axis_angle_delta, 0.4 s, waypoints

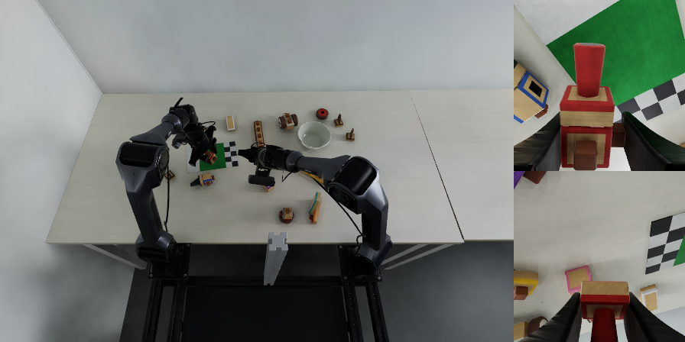R 358 24 88, 54 19 -82, 2 97 24, 30. L 362 202 76, -2 -23 -97, 93 -37 7, 42. Camera -170 16 934, 48 1 -88, 2 -100 0

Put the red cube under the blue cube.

right position: -3.7 2.4 5.0; rotation: 0.98 -0.02 0.18 28.1; gripper: 0.0
left position: -4.5 -8.5 1.5; rotation: -0.66 0.20 0.73 33.2; gripper: 0.0
